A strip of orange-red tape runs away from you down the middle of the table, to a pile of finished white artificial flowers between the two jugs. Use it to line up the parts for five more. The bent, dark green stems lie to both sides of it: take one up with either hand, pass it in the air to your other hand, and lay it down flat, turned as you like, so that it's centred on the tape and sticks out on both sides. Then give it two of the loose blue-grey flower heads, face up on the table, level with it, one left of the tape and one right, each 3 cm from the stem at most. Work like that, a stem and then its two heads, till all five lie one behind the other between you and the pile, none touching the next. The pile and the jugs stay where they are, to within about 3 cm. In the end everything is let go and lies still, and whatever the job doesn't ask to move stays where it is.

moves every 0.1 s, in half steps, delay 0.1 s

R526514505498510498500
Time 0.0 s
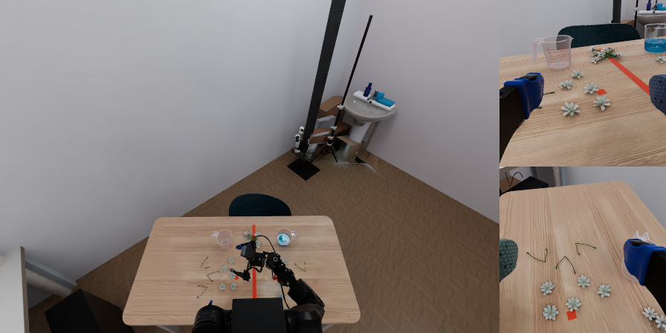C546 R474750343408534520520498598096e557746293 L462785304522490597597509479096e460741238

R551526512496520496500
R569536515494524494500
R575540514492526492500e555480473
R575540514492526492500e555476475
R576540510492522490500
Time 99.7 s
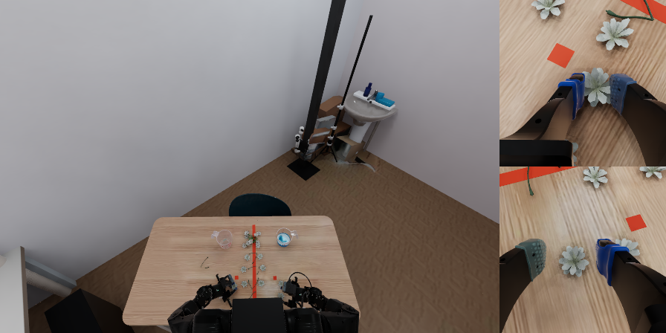C546 R530803320429567521529501596046e582731280 L475812330564566539552500415024e430739277

hold
R504522500 L504480494
R504544502 L511460488500504500490
R500546500 L532456467500512498490
R492532502 L544468452500516498490
R492518502 L542478454498512498490
R494508502498500502467 L538496456498512498490
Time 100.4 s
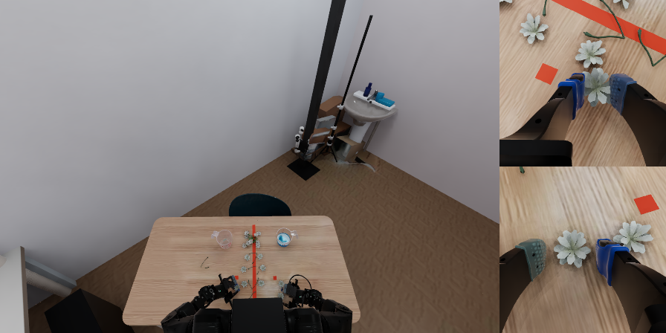C546 R532812319430568521529501596046e578735281 L481804325566566535546501411024e427736275

R496502502500500502467 L536508460498512498490
R498500504500500500479 L536512462498510498490
R498500500500500500491 L529506475500506496490
R496500502500500500491 L525508481498506496490
R498500500500500500491 L521514485
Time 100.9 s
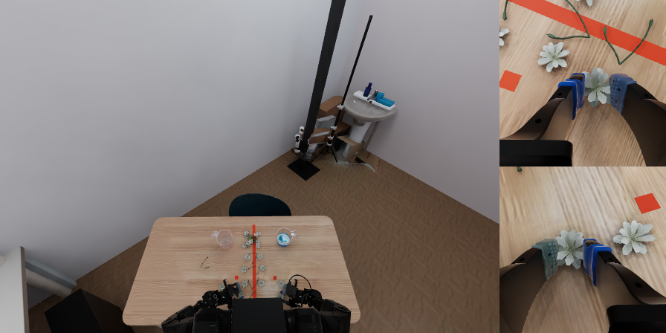C546 R532812319429568521530501596023e578736282 L485807318567567531540502408024e427737273

L521514487500504496490
L519510489
L516508491500504498490
L514510493
L512512495
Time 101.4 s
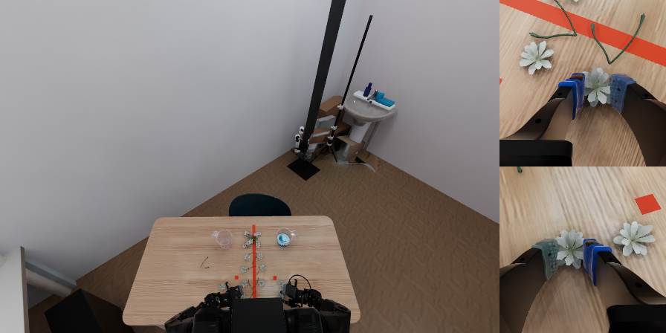C546 R531812319429567521530501596023e578736282 L487810316568568529538501407024e429739273

L512512497
L512504497500500496519
L510498500500500496519
L508498500500500498514
L508498500
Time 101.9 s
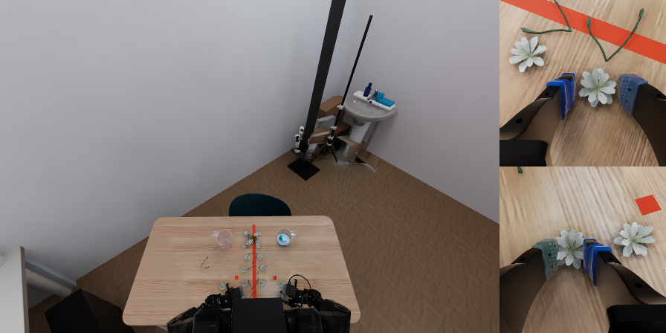C546 R531812319429567521529501596023e578736282 L487812316568567529538501408041e430740274

L510498498
L508498498
L506498498
L504498500
hold
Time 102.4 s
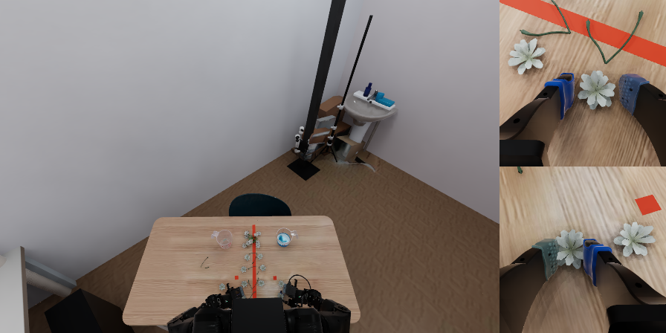C546 R531812319429567521529501596023e578735282 L488812316569567529538501407042e429739273

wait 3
R490480500500494500490 L490474508498494500500
R482458497500490500490 L481448515498486500500
R466456498500482502490 L459444530500478502500
R458468500502476500490 L442460533496474504500
R454476502502478500490 L444470531496474504500
R450490500502478500490 L444476535498474504500
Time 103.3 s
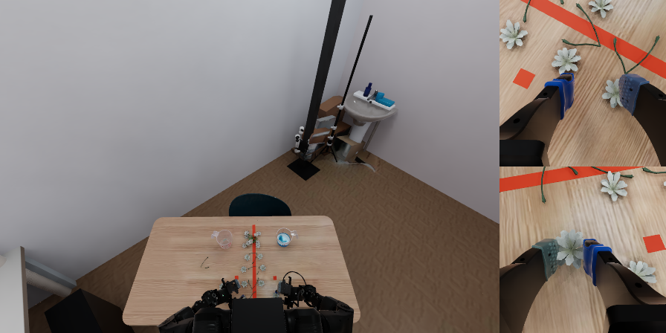C546 R523804318427568510515502599023e579734283 L481801323563567540554499416042e425734271

R442502497502476502490 L440482537496472504500
R442506497500478504490 L442484537496474504500
R456516500500484502490 L442486539498474504500
R466524500502486500490 L438490543498472504500
R472524499500488500490 L440492541498474504500
